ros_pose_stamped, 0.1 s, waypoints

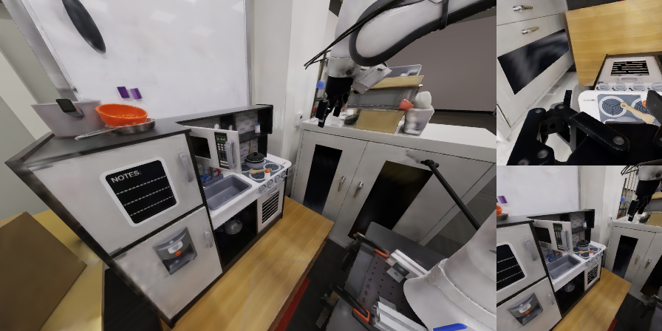R 438 -155 339, 15 -32 -94, 15 94 -30, 90. Camera 227 451 464, 67 -57 -48, -67 -74 -4
pose: {position: {x: 0.4381, y: -0.1555, z: 0.3387}, orientation: {x: 0.061, y: 0.982, z: -0.157, w: 0.086}}
gripper: {position: 0.0898}

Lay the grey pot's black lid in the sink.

pose: {position: {x: 0.5400, y: -0.2065, z: 0.3387}, orientation: {x: 0.110, y: 0.943, z: -0.270, w: 0.162}}
